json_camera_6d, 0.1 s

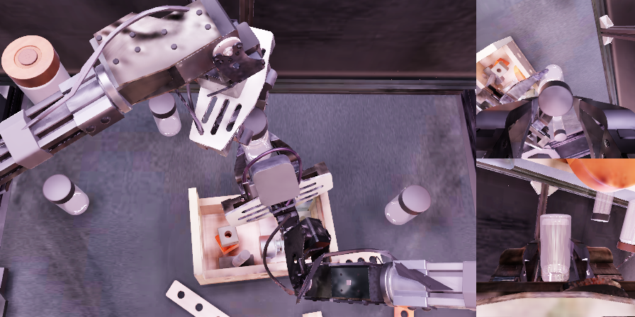R 26 -22 656, -30 -79 54, -93 38 2, 36. L 18 -49 592, 14 28 95, 38 -90 21, 43. Camera 752, 0 -36 -93
{"right": {"position": [0.026, -0.022, 0.656], "rotation": [0.221, 0.492, 0.842, -0.926, 0.376, 0.023], "gripper": 0.036}, "left": {"position": [0.018, -0.049, 0.592], "rotation": [-0.914, -0.330, 0.235, 0.380, -0.901, 0.211], "gripper": 0.043}}

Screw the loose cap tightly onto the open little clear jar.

{"right": {"position": [0.025, -0.024, 0.656], "rotation": [0.216, 0.492, 0.843, -0.928, 0.371, 0.021], "gripper": 0.000}, "left": {"position": [0.017, -0.046, 0.592], "rotation": [-0.916, -0.326, 0.232, 0.375, -0.902, 0.213], "gripper": 0.000}}
